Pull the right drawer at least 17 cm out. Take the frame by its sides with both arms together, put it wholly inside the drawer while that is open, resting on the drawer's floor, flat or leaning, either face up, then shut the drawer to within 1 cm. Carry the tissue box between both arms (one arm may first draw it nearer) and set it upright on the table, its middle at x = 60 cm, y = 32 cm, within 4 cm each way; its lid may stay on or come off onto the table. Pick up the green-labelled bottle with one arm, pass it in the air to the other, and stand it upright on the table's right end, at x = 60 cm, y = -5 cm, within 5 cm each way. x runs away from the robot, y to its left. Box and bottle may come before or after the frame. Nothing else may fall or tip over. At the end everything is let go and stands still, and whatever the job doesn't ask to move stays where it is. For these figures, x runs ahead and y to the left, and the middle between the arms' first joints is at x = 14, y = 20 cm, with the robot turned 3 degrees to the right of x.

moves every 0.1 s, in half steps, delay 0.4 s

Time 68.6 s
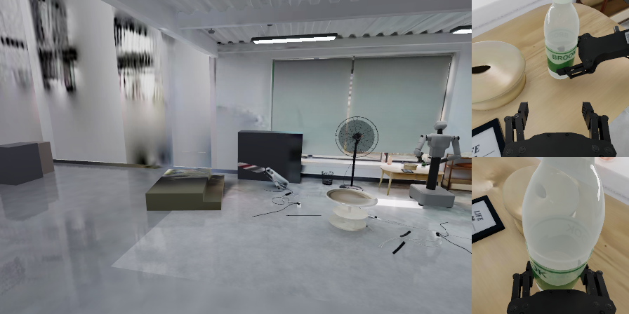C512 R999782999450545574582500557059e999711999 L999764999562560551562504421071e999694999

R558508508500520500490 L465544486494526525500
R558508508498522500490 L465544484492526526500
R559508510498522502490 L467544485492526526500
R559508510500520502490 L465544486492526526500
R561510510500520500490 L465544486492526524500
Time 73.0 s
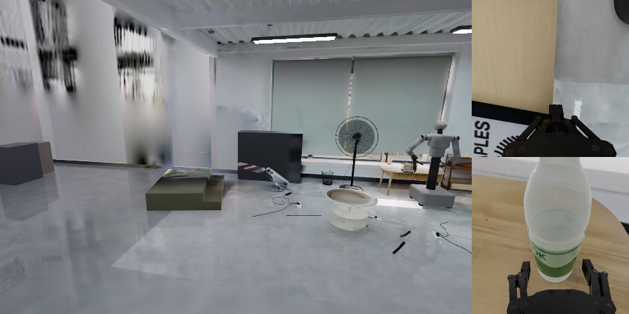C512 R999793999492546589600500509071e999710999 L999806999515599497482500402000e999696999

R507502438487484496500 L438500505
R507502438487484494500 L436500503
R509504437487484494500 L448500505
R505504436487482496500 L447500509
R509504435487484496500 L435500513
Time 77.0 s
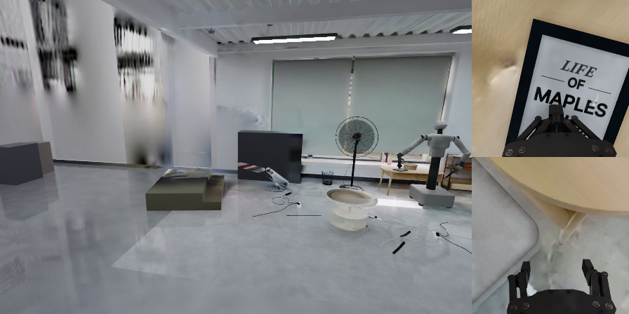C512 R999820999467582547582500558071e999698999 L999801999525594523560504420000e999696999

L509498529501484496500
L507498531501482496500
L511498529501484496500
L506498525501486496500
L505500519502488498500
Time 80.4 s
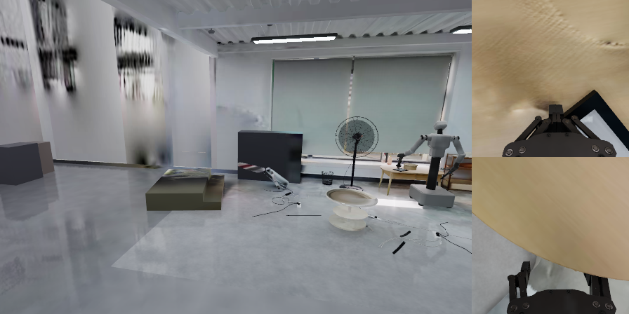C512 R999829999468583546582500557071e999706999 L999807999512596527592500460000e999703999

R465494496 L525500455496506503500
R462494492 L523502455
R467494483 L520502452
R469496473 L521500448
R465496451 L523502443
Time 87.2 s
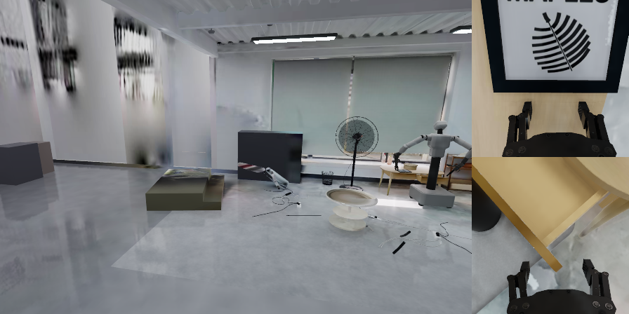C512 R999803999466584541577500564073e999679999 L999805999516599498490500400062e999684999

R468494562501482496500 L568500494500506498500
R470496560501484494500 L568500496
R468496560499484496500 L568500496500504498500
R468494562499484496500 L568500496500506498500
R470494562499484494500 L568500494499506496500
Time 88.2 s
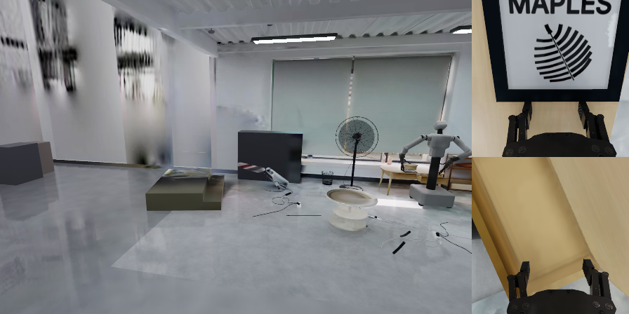C512 R999803999462589525553498585073e999694999 L999806999516599498483500401062e999690999

R472498558499484496500 L567498490
R474498559499484494500 L567500488
R472498558499482494500 L567500486
R472498560499484494500 L566498484
R472498558499484494500 L567498486
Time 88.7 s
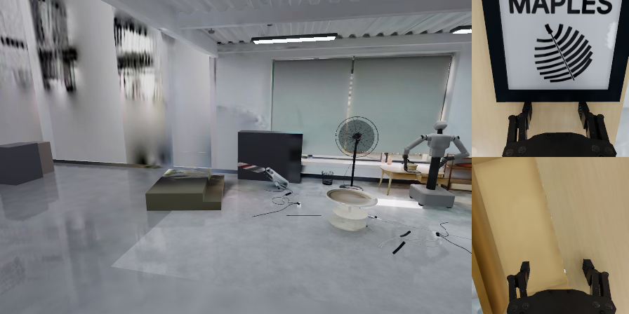C512 R999803999463591517539498592073e999702999 L999806999516599497480501402062e999694999

R472496558499484494500 L567498486
R475496555499484494500 L567498486
R478498550499486496500 L561498487
R488498535500492498500 L543498490
R494498525500496498500 L515492495
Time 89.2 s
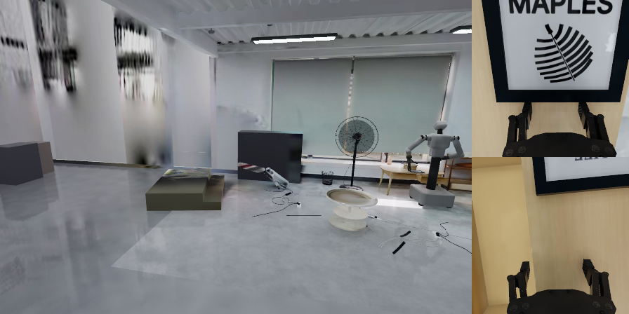C512 R999803999466594509524499597073e999707999 L999806999516599497480501402062e999698999

R496500521500496498500 L496488501
R497498517 L489486494497500492500
R501498508 L489486486496502487500
R505500505 L487490484496502489500
R505498505 L494494491499500494500
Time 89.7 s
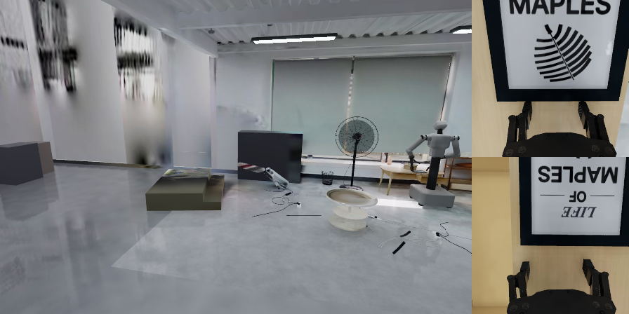C512 R999802999467594505516500599073e999708999 L999805999517599497479501402062e999699999

R503498506 L497494492499500494500
R503498506 L499494492499500492500
R503498504 L493494493499500494500
R503498504 L494494491499500494500
L495494493499500494500
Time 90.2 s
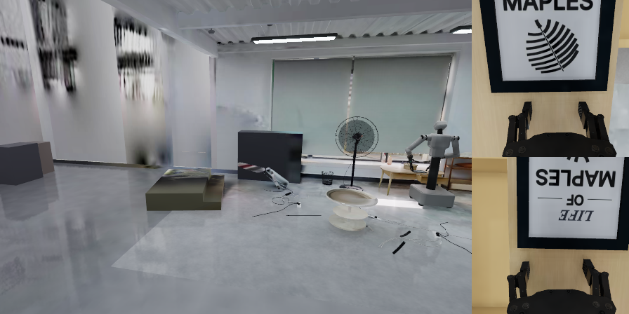C512 R999802999467594505516500599073e999708999 L999802999526596494477500403062e999697999

L495494493497500494500
L497496496
hold
hold
hold
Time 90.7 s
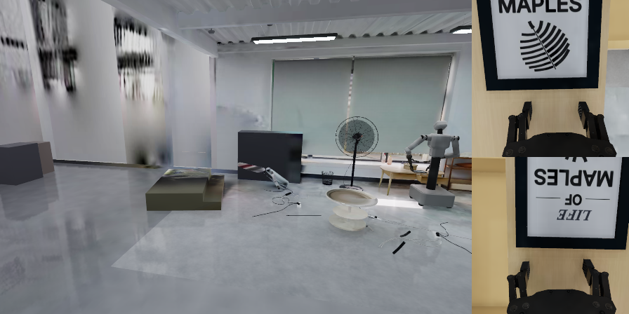C512 R999802999468594505516500599073e999708999 L999801999531595493477500403062e999696999

hold
R500500498500500500460 L497498496
R502500498500498500460 L495498495
R499502496500498500460 L495500497
R497502496500500500460 L500502500
R495504497500500500471 L504504501
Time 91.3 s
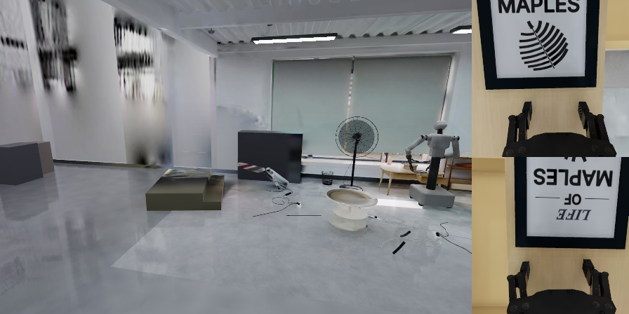C512 R999802999468594505516500599060e999708999 L999800999531595492477500403062e999695999

R495506497498500500488 L504504501
R493514497 L508510501
R491516497 L510516498
R493512497 L510512498
R496510499 L508510499
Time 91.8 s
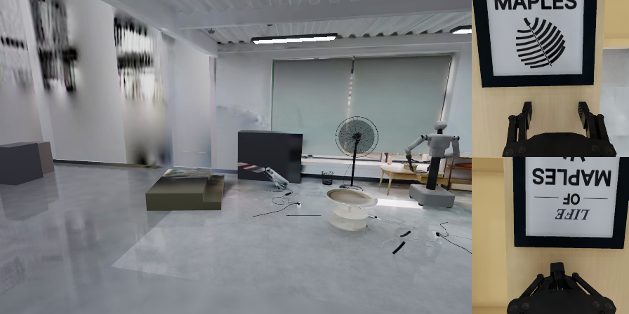C512 R999803999468594505516500599000e999708999 L999801999531595492477499403062e999695999

R496512501 L506510501
R494510499 L508510499
R496510499 L508508501
R496508499 L506506501
R498506498 L504506501
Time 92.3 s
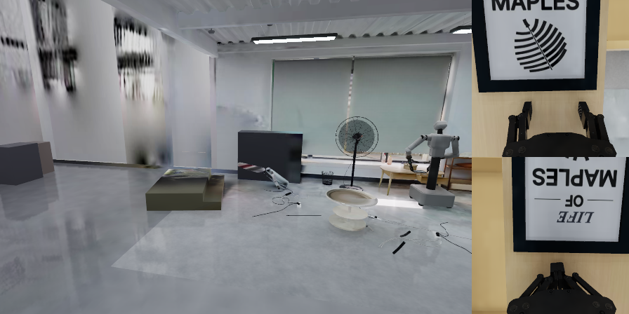C512 R999806999467594505516500599000e999708999 L999804999531595492477499403062e999697999

R498506498 L504506501
R500506498 L506504499
R500506498 L506502501
L504502499
L504502499
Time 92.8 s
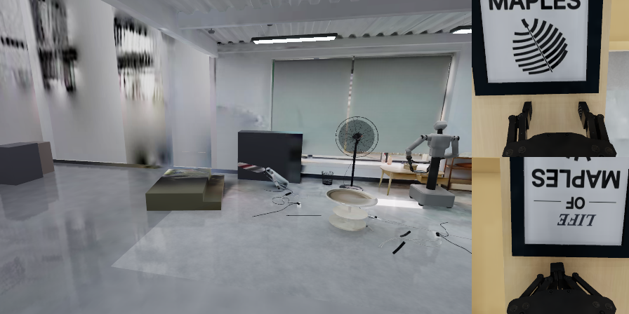C512 R999807999467594505516500599000e999709999 L999806999531595492477499403062e999698999

R499502496
R499502496
R499504496
R499504496
hold
R500502498
R500500498 L502498500
R499496496 L502496500
R495496497 L508496499
R490498500 L510498496
R486500498 L513498496
R484500499 L517498495
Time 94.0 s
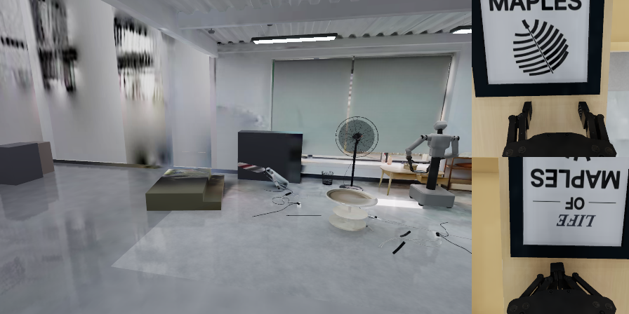C512 R999807999468594505516500599000e999709999 L999806999531595493477500403062e999698999

R490500500 L513498496
R488496502 L515496495
R484494503 L519496495
R480494503 L523494494
R476492504 L525494494
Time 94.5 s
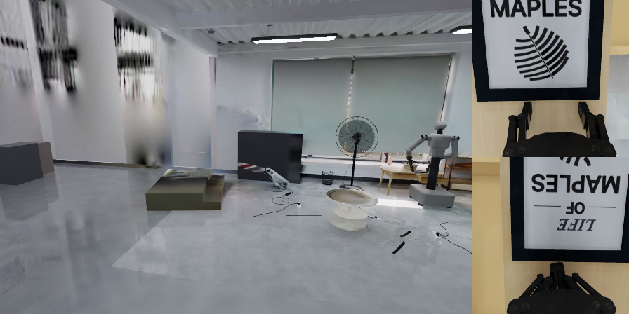C512 R999807999468595505516500599000e999709999 L999805999530595493478500402062e999698999

R474492504 L529492493
R472490503 L531492491499502494500
R474490503 L533492490499502494500
R474490503503496504500 L531492491499502494500
R474490503503496504500 L531492491499504492500
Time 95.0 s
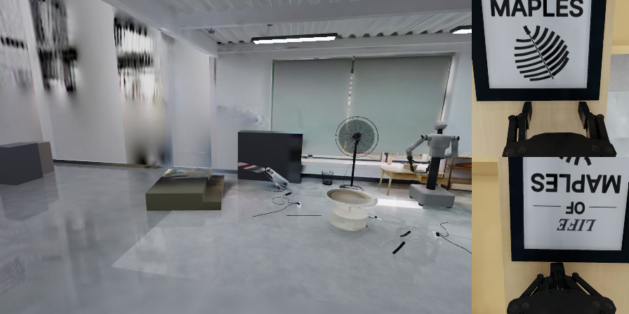C512 R999807999470595505517501599000e999709999 L999805999529596493479500402062e999698999

R474490503501496506500 L531492491499504492500
R472490503501498506500 L531494491499502494500
R472490503501498506500 L531494491499502494500
R472490503501498506500 L531492491499502492500
R472490503501498506500 L531492491499504492500
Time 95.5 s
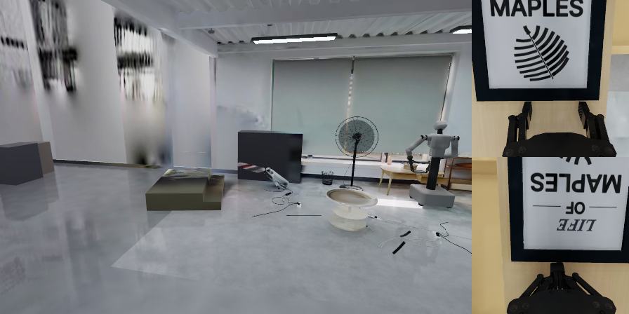C512 R999807999471595505516500599000e999709999 L999805999529596493479500402062e999698999

R476464500497498507500 L532466488495504495500
R477436496493498509500 L536438486491504495500
R492436487492496510500 L550440475487504494500
R503452473488496510500 L562456461485504495500
R515464459486498511500 L572468447483504495500
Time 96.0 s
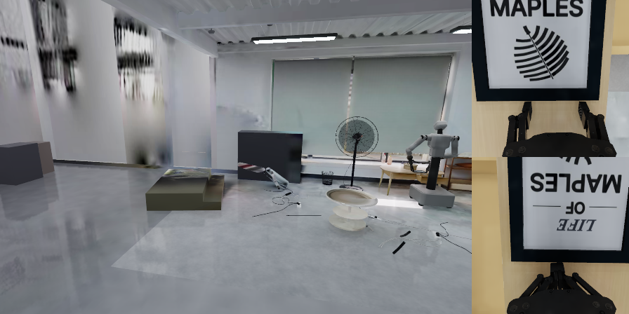C512 R999806999471596502517503599000e999709999 L999804999528596492478498402062e999698999

R520468454484500511500 L577470442481504495500
R520472452483500509500e548480494 L579472440479504498500
R520472452483498509500e550476497 L577472442481504497500
R522470451483496509500 L577470442481504495500e529506527
R518470452484498511500 L575470440481504495500e528504532
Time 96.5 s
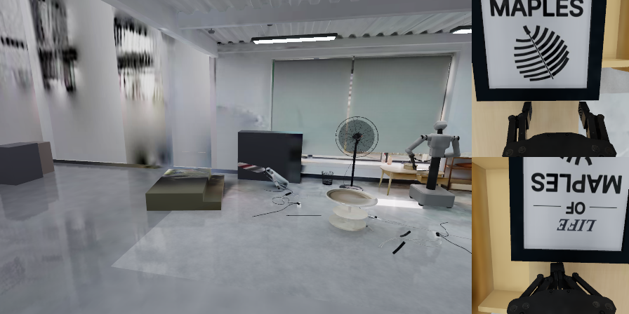C512 R999796999467594489516517597000e999706999 L999795999526594478478484404062e999698999

R516470454484498511500 L574470445481506495500
R520472450484498511500e545468502 L575470440479506496500
R507478448484498511500e544468507 L564476436479504496500
R497482446481496509500 L551480432479504496500e524500522
R476488445482498511500 L531486432477502498500e510494525
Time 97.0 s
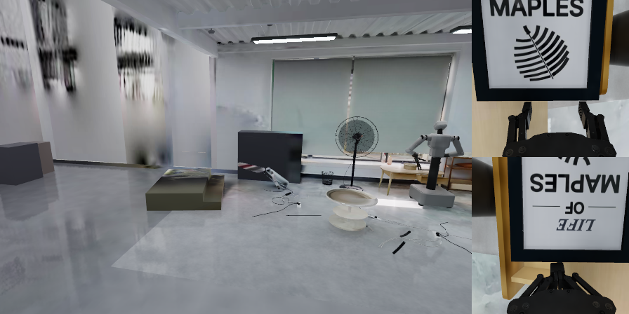C512 R999791999464590474516534593000e999700999 L999790999522590463479467408062e999700999

R464492456486500513500 L518490442481504497500
R461494460488498510500e509492515 L515492449485504495500
R466492478492498510500e512486524 L520488464489504494500
R471490483493498509500 L523486470491502493500e505492517
R471492483493498509500 L523486470491502493500e504490522
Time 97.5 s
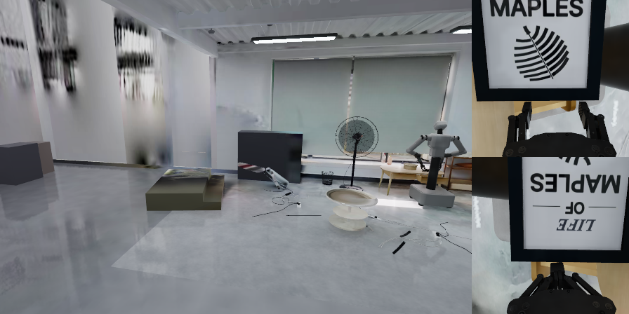C512 R999790999461583461516548586000e999695999 L999789999520583448480452415062e999700999

R465492484493498509500 L517488471491504495500
R465492488495498509500e505490519 L520488472491502495500
R468492489497500509500e510486523 L522488474491502493500
R472490493497498509500 L526486477493502493500e507494515
R472490491497498509500 L524486477493502493500e507492519
